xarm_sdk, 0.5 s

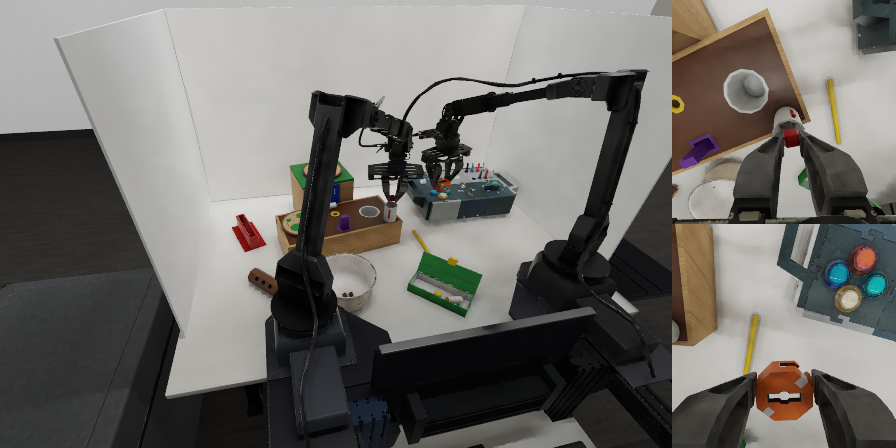R 372 -165 187, 0 0 -100, 22 -98 0, 44. L 353 -10 168, 11 -5 -99, -26 -96 2, 14. Camera -402 323 664, 79 -17 -59, -21 -98 0
right.set_servo_cartesian([371.8, -165.2, 187.1, -179.9, 0.2, 12.6])
right.set_gripper_position(550)
left.set_servo_cartesian([352.9, -9.7, 167.9, 178.8, -6.6, -15.2])
left.set_gripper_position(178)

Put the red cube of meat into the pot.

right.set_servo_cartesian([372.0, -165.1, 187.2, -179.9, 0.2, 12.6])
right.set_gripper_position(0)
left.set_servo_cartesian([350.1, -7.2, 164.1, 179.1, -6.0, -15.2])
left.set_gripper_position(93)
